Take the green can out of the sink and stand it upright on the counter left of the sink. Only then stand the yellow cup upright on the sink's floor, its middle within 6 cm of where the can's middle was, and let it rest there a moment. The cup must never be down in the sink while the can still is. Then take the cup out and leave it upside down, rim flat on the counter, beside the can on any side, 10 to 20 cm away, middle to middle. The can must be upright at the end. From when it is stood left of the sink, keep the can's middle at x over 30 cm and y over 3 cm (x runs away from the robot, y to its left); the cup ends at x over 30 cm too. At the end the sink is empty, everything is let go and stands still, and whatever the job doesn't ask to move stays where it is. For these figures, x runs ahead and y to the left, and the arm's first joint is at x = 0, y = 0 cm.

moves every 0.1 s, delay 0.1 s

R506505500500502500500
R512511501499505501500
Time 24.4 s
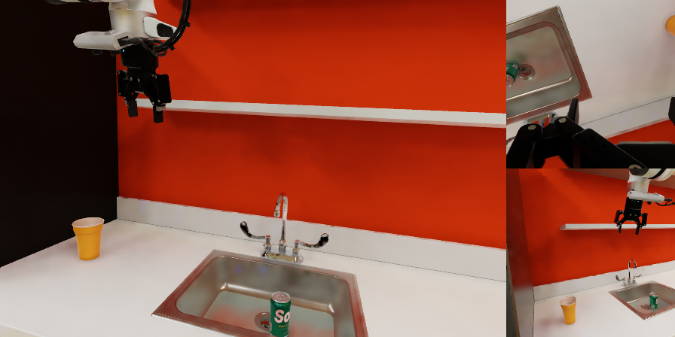C508 R440499408499597522414488550087e420432273

R528526502498512501500
R543539503498518502500
R558553504497524502500
R567562504496527502500
R571566504495529502500
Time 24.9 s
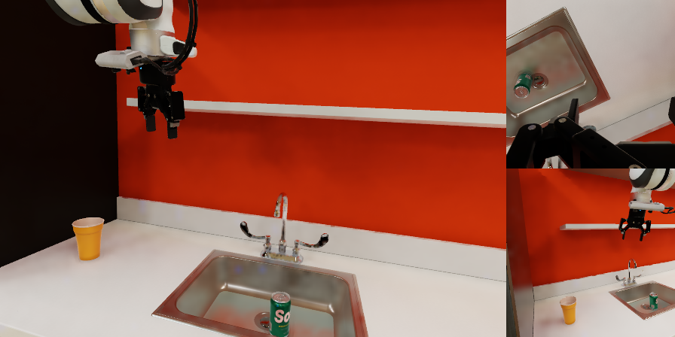C508 R451509408500598520425487565087e421431279

R572568505495530502500
R571567506495530502500
R571567507496530502500
R571565508496530502500
R572564510495530502500
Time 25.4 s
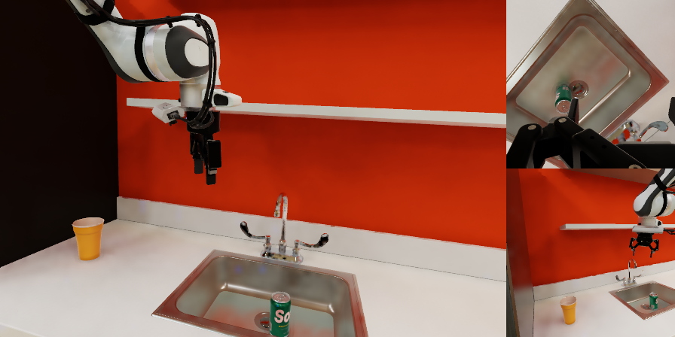C508 R477534409502599513454489588087e428430297

R573563511495530502500
R574564513495530502500
R575565513495530502500
R575566513495530502500
R572569513495531502500
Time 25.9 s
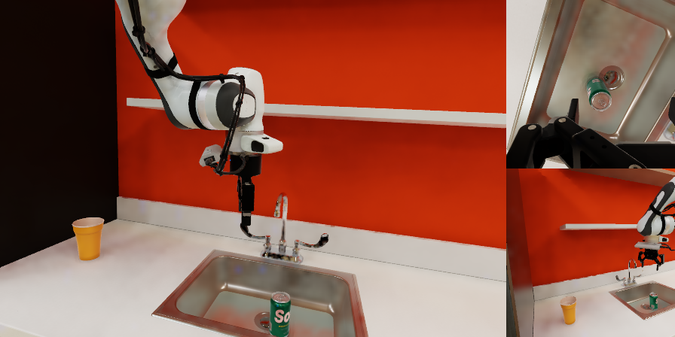C508 R502558410502600506491494599087e443435319

R569572513495531502500
R555573514496524502500
R543573514498517502500
R529564513499510501500
R519555511500506501500
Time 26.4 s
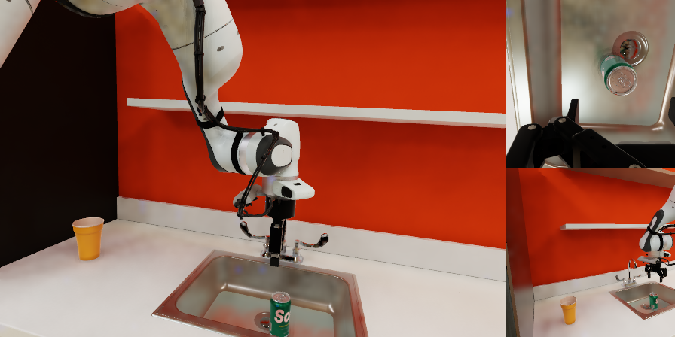C508 R522584411500600499520501598087e458450337

R512538510501504500500
R508525508502503500500
R505512507
R504504505
R503499504
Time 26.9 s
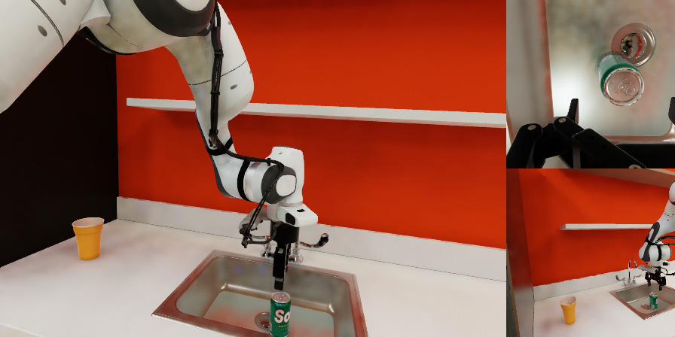C508 R526597413500600499523501597087e463459345

R502498504
R502499503
R501500502
hold
hold
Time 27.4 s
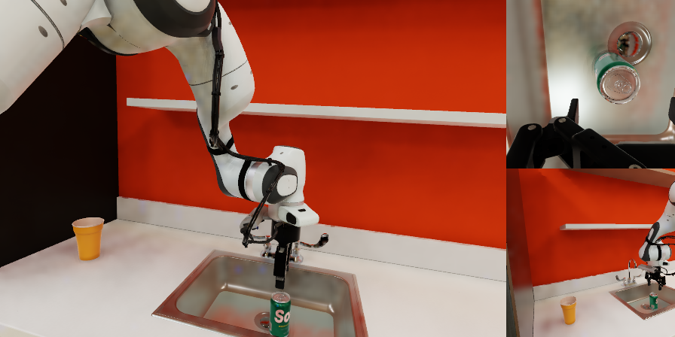C508 R526597413500600500525500597087e464459345

hold
hold
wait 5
R500508501
R500517501
R500531502
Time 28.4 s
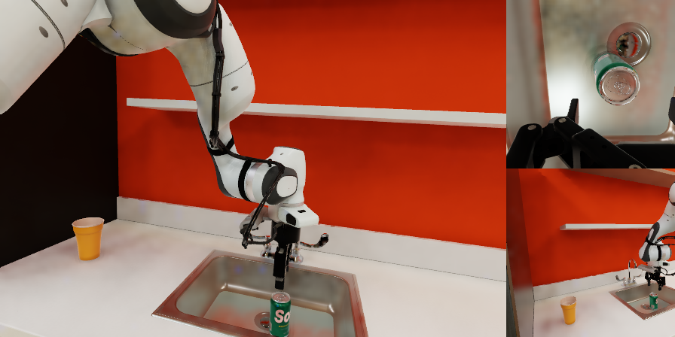C508 R526598414500600500525500597087e464460345

R501543503
R501548503
R502549503
R503539503
R503528503
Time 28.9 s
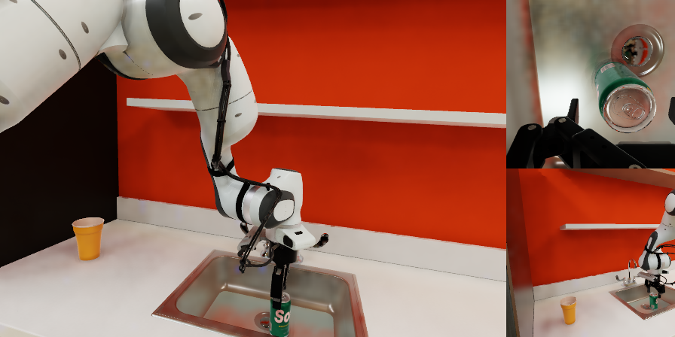C508 R525612414500600500525500597087e467468350

R503515503500500500460
R503505503500499500460
R502500502500499500460
R501498502500499500460
R500498500500499500460
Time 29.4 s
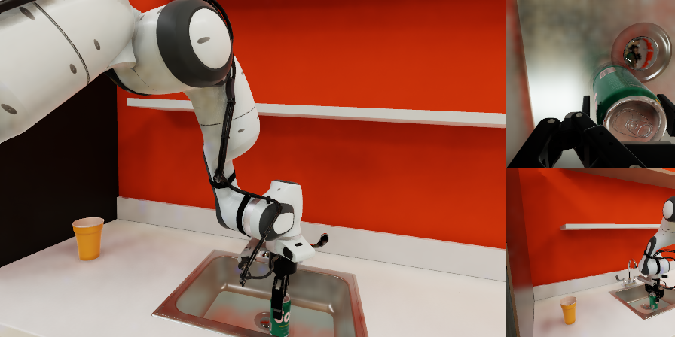C508 R526618414500600500525500597062e469473352

R500499499499499500460
R500499499499499500460
R500499499499499500460
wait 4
R500491499
R500483499
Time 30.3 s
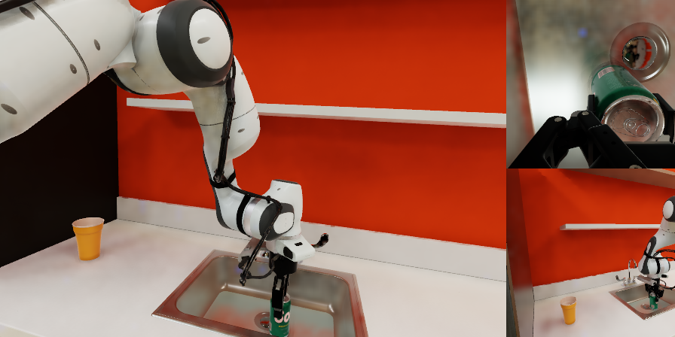C508 R526618415500600500525500597057e469472352

R500461499
R500438499
R498414497
R495399495
R477400489
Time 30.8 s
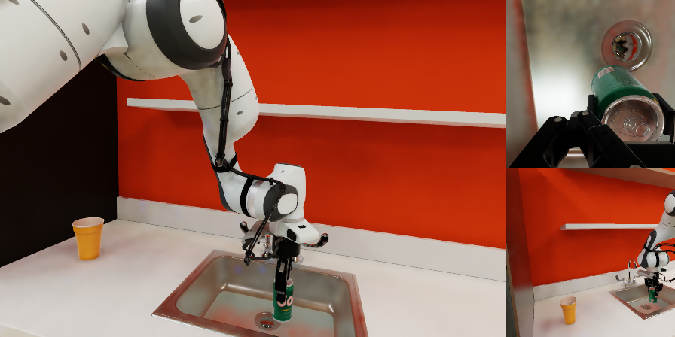C508 R528604417500600500525500597057e466466348

R461407483
R434433477
R415455474
R402476471
R398488470
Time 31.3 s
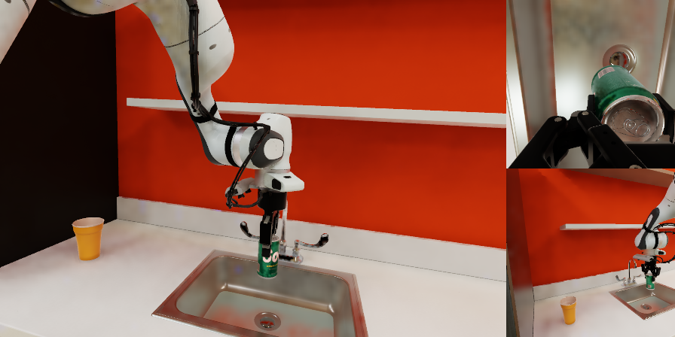C508 R512577416499600500523501597057e453447337

R399492471501502498490
R402493473502502498490
R403491474503503497490
R405490475503503497490
R406489476504502497490
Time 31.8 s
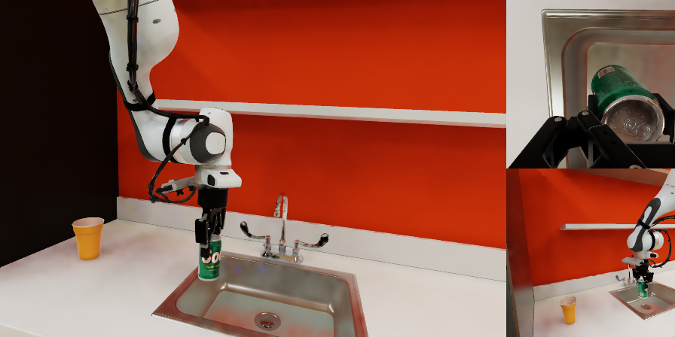C508 R475577409498600496523504597057e440438327

R406489477504502498490
R408489478504502498490
R410490478504502498490
R422500481504503498490
R432509483504503498490
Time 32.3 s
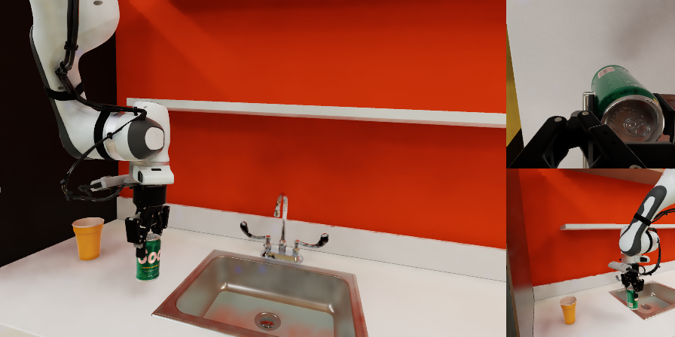C508 R439576402498600496522504597057e430433319

R456521488504503498490
R475529492504503498490
R491529497503502499490
R499527500503502499490
R501521502503502499490
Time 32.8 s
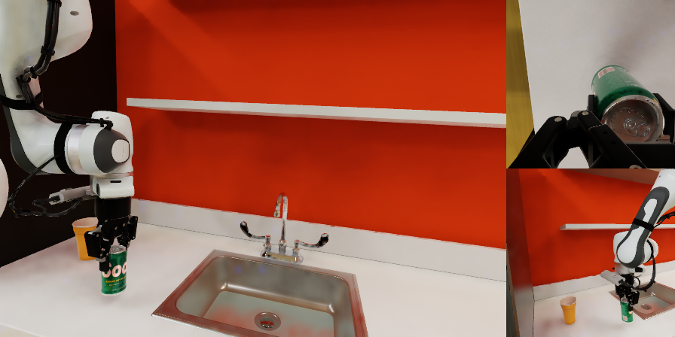C508 R424584398499600497523503597057e427434320

R502516503503502499490
R502511503503502499490
R502508504503502499490
R502506504503502499490
R502505505503502499490
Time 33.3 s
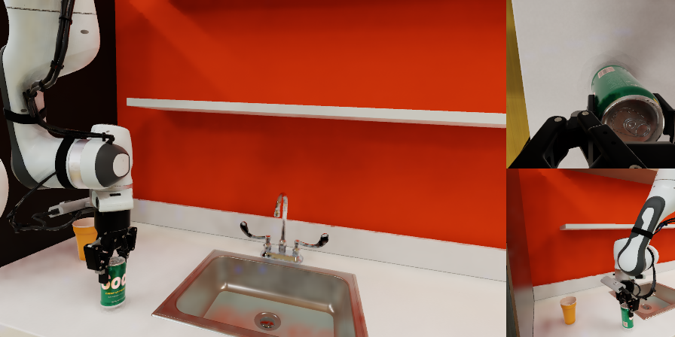C508 R424590397499600497523503597057e428436326

R501503505503502499490
R501501505503502499490
R501499505503502499490
R501499505503502499490
R501499505503502500490
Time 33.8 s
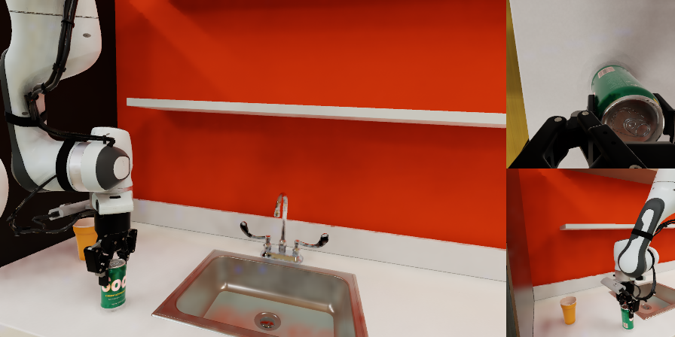C508 R424591397500600497523503597057e428436327

R501500504
hold
hold
hold
hold
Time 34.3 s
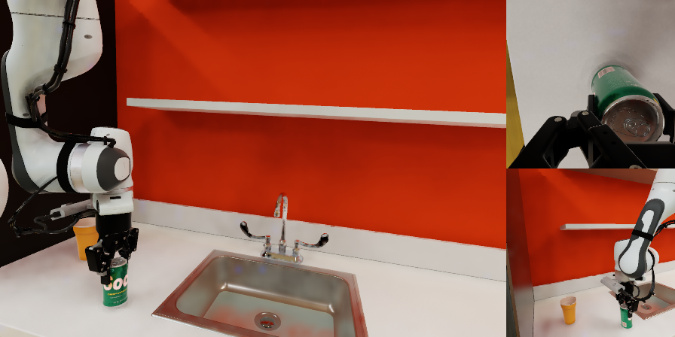C508 R424591399500600500525500597057e428437328

hold
R500499498
R500499498
R500499498
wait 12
R499501501
R499502501
R499502501500500500521
R499502501500500500521
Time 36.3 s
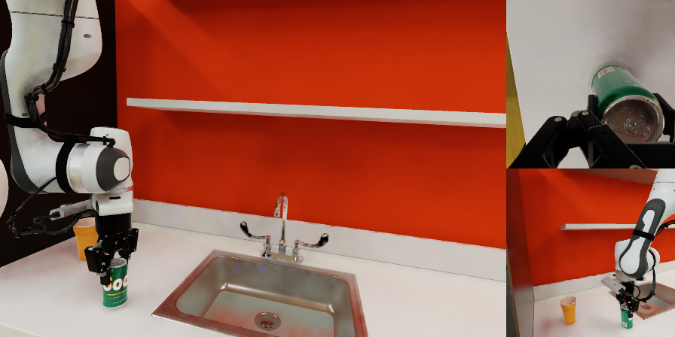C508 R424591398500600500525500597057e428436327

R499502501500500500521
R499503501500500500515
R499503500500500500507
R499503500
R499503500
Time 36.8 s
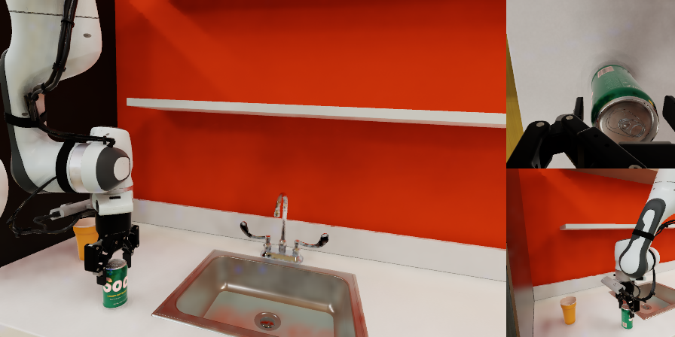C508 R424591398500600500525500597079e428436327

R499503500
R499503500
R499503500
R499503500
R499503500
R499494501
R500486501
R500463501
R500442501
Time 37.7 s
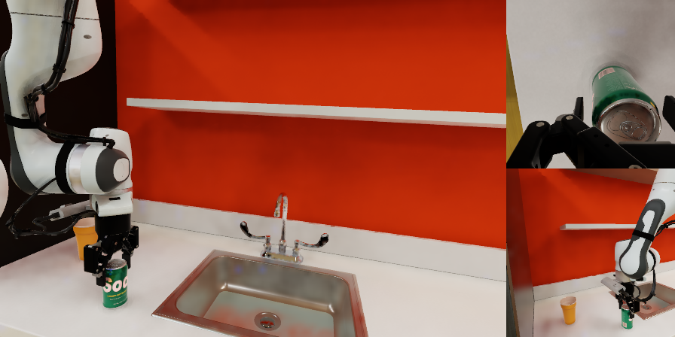C508 R424591398500600500525500597078e428436326

R492428507502500499500
R484422514504499499500
R465439527505499498491
R450459538504500499491
R437480549503500499487
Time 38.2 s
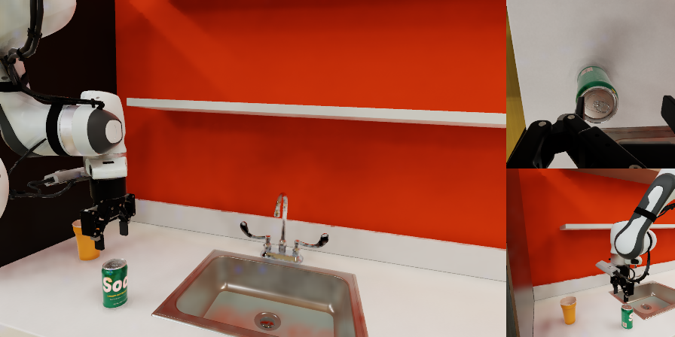C508 R419571405501600507524493597073e425432313

R433495557502500498494
R433504563502501498489
R434509567501501498494
R439510565501501498490
R444509562501501498495
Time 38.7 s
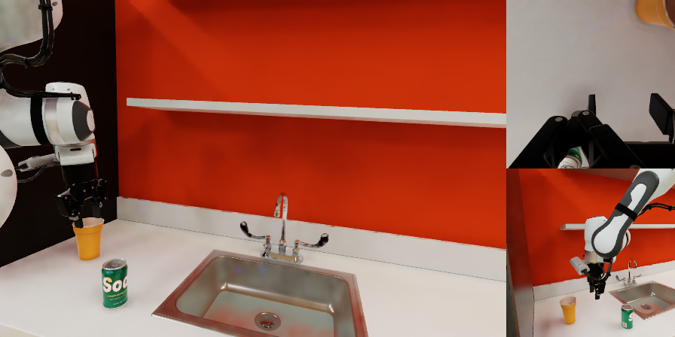C508 R393567423502599515523485596056e421435323

R455508553501502498493
R463506546
R476504535499502498500
R486502527499501497500
R495500518499501497500
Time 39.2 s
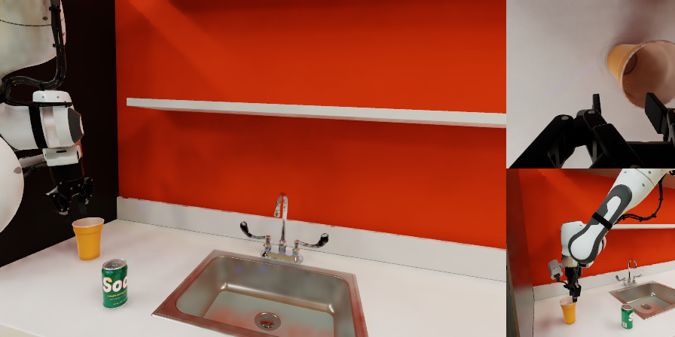C508 R375570439502598517524483596049e416443337

R501499511499501497500
R504498506499501497500
R505498504499501497500
R505498503498501497500
R505498503498501497500
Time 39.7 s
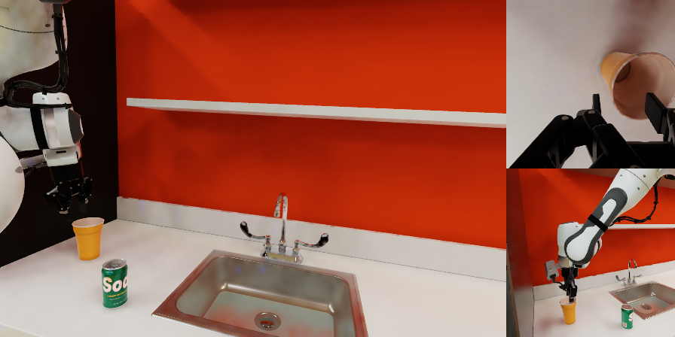C508 R374570441502598518524482595049e415445340

R504498503
R502499503
hold
hold
hold
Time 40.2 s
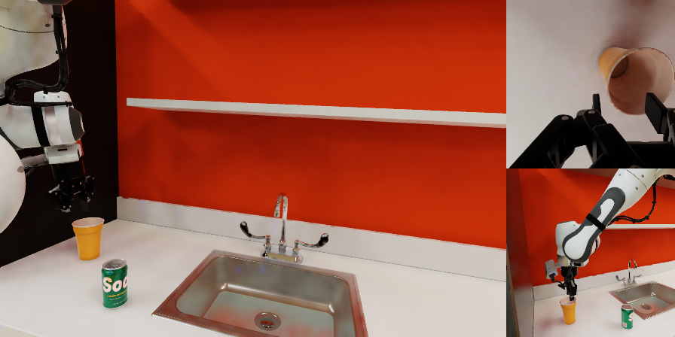C508 R375569442505599516524483596049e415445341

hold
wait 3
R498508499
R496517499
R495530498500500500495
R495540500501500501495
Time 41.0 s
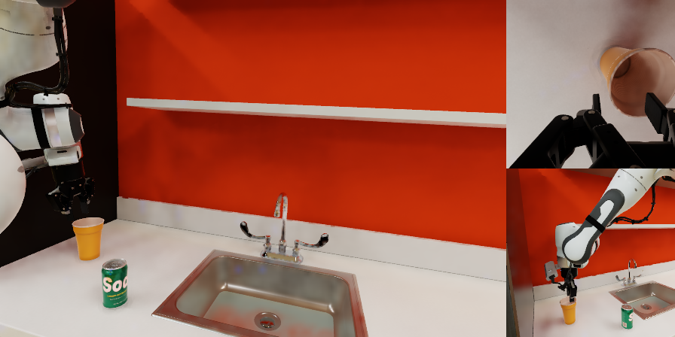C508 R375571442506599515524484596048e414446342

R495538502
R496532503
R497519503502500502460
R497508504502500502460
R497501504502500502460
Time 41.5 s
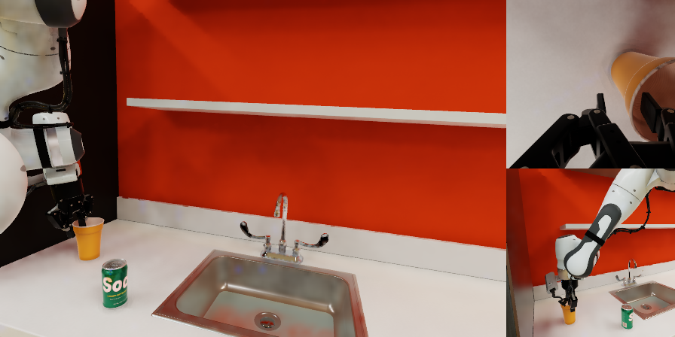C508 R374583441506599515524484596036e413450347

R497498504502500502468
R497499504502500502477
R497500503502500502486
R498500502502500501494
R499501500501500501495
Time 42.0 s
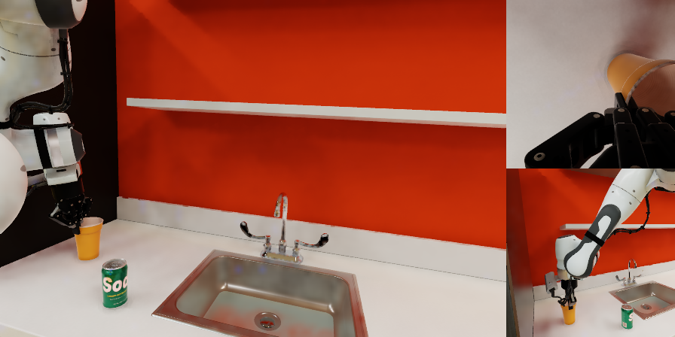C508 R374583442505599516525483595005e412451347

R499501499500500500495
R500501498
R500501498
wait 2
R501492498
R501484498
R507466497
R514448494
R539449486
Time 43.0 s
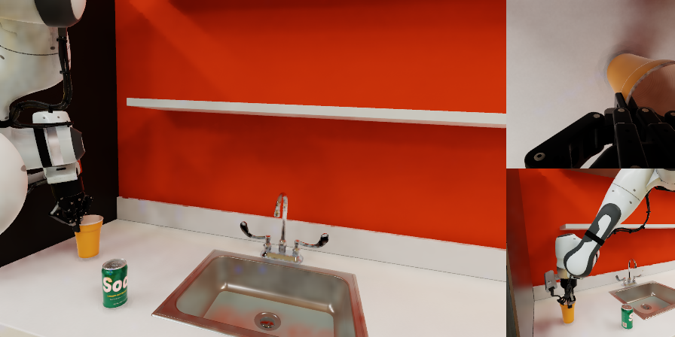C508 R373580443505598518525482595005e413449346

R561457477
R583473468
R594486463497498500495
R597493461
R594495462
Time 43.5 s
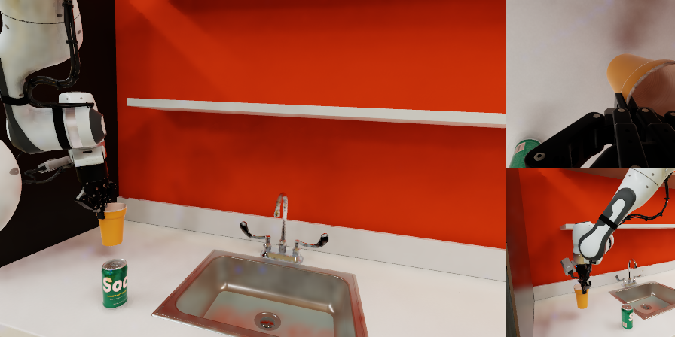C508 R397569439506598517526482595005e421441335

R592495463
R590494464500497501495
R589493466501497501495
R588493467501497501495
R587493468501497501495
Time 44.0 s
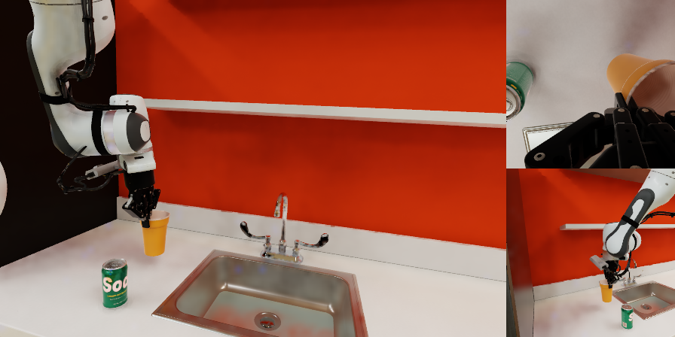C508 R434570429506599516526483595005e429436327

R587494469
R587494470
R587495471
R587495473
R587496474
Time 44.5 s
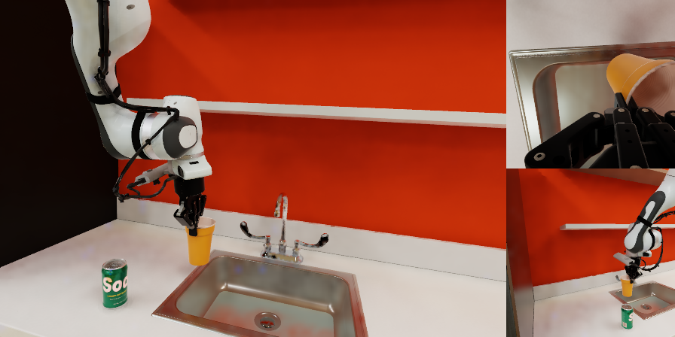C508 R470570419506599516526483595005e436435322

R587497476500497501495
R589499479500497501495
R587512483500497502495
R585524484499497502495
R571543489499497502495
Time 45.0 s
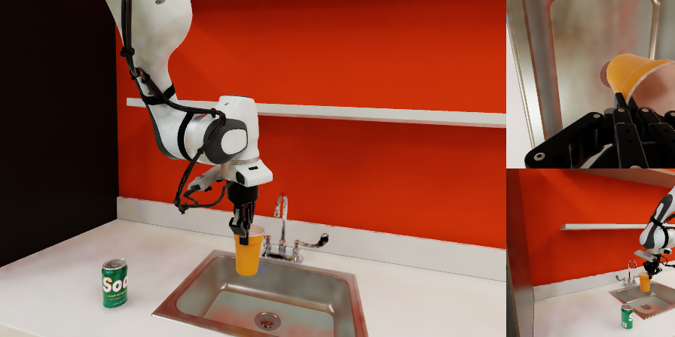C508 R504570408507598517527482595005e445437322

R560557494499497502495
R542568501500497502495
R529574506500497502495
R516568510501497502495
R509560512501497501495
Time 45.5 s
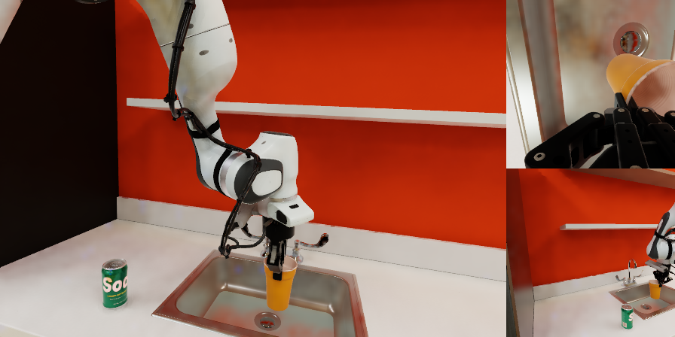C508 R522590402506599515527484595005e458447333

R505544512502497501495
R504531512502497501495
R503521511502498502495
R503515509502498502495
R503511508502498502495
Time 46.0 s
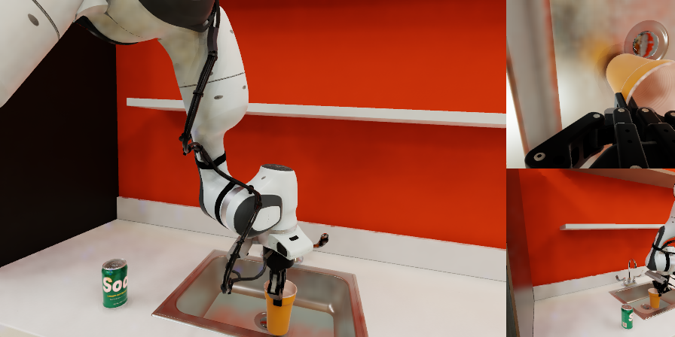C508 R523605403506599515526484595005e465457341

R502509508502498501495
R502508507502498501495
R501508507502498502495
R501506507502498502495
R501504507502498502495
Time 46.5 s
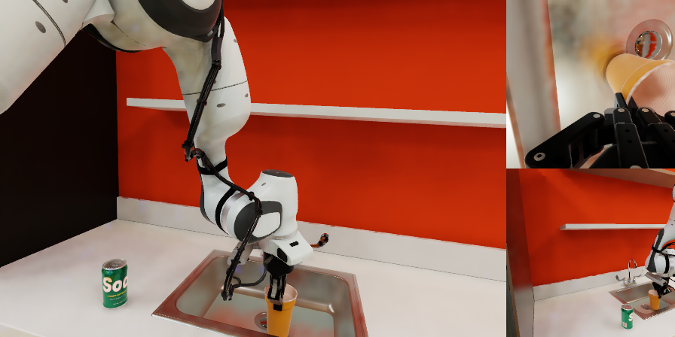C508 R524608404506599515526484595005e466459342

R501502507502498501495
R501501507502498501495
R501501507502498502495
R501501506
R501501503
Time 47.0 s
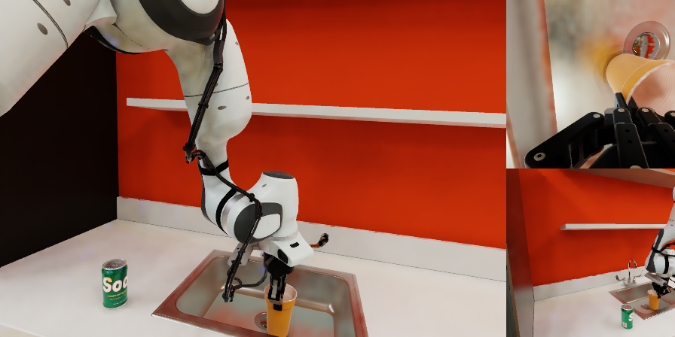C508 R524609405505599516525483595005e467459342

hold
hold
R498500500
R497500500
R498500499
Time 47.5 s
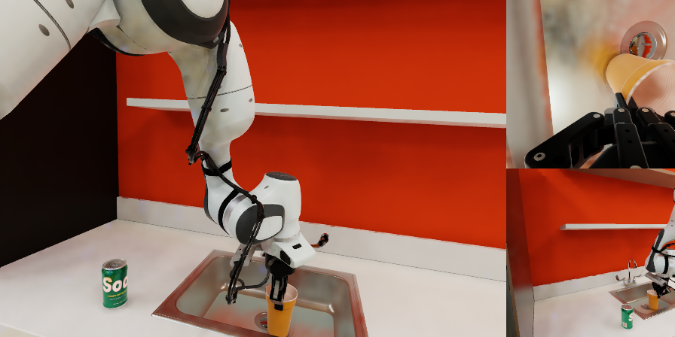C508 R524609406504598517524482595005e468460342

hold
hold
hold
R499501499
R499502499
R500502499500500500534
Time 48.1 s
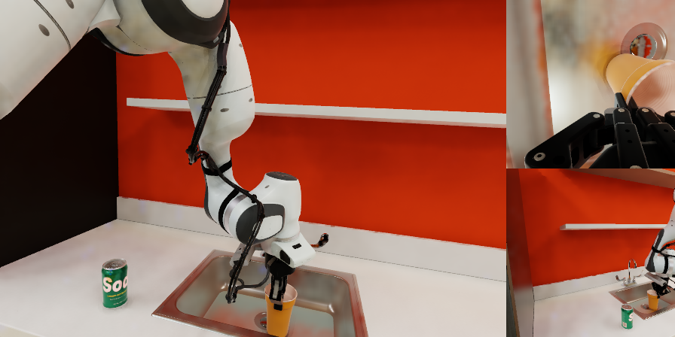C508 R524609406504599517524483595005e468460342

R500502499500500500534
R500502499500500500533
R500502499500500499524
R500501499500500499515
R500501500500500499507
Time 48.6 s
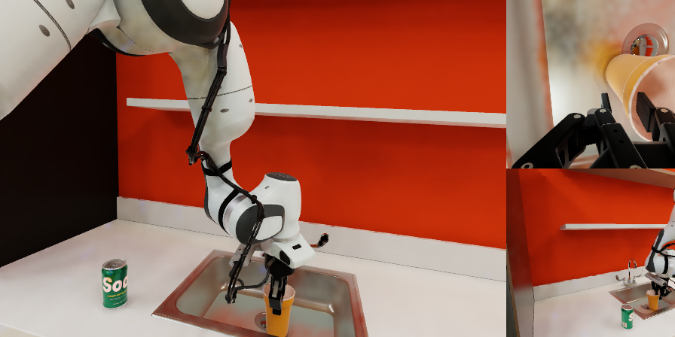C508 R524610405503599516524483596036e468460342

hold
hold
hold
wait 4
R501500499499501496500
R501499498498502493500
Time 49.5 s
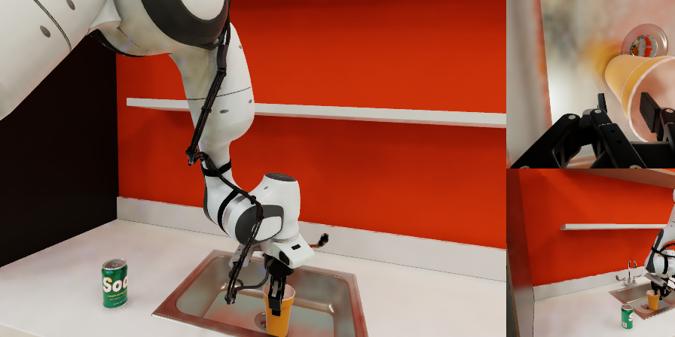C508 R524610406504599517524483596039e467461343

R500498498496503486500
R497498498494505480500
R495498499493505478500
R494498500494504479500
R496499499496503483500
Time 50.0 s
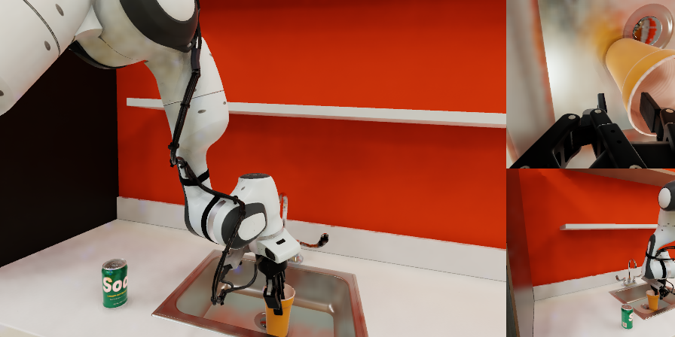C508 R525609406524596511524483596039e455462352

R500500497497503488500
R504501494498503493500
R505501493499502497500
R504500494
R503500495
